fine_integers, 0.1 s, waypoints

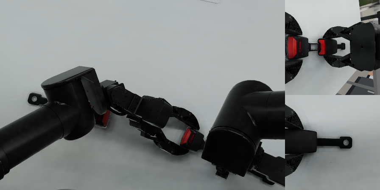R 201 -197 19, -5 -20 -98, -97 22 1, 50. L 228 -90 23, -20 -81 -56, -97 24 0, 53. Camera 160 9 970, 15 3 -99, 21 -98 0
20053,-19656,1940,18531,-23243,1817,5032,22767,-9019,2338,13912,-17840,7431,5272

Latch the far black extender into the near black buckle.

20014,-19673,1922,18392,-23335,1808,798,22476,-10208,2354,13870,-17852,7432,1234
